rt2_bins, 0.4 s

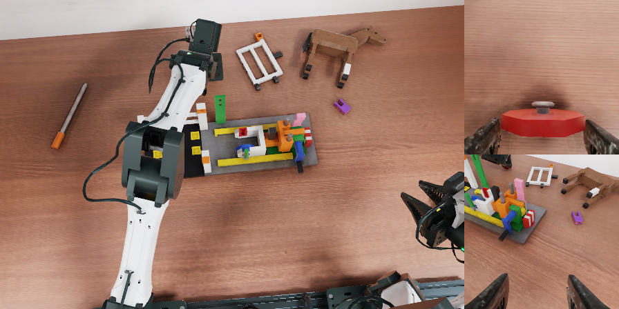R 191 -303 218, 80 41 -45, 46 -89 0, 39. L 604 86 29, 53 1 -85, 3 -100 0, 54. Camera 49 61 910, 33 -4 -94, -8 -100 1

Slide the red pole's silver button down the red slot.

0 128 128 128 128 128 128 151 128 128 130 128 128 128 171
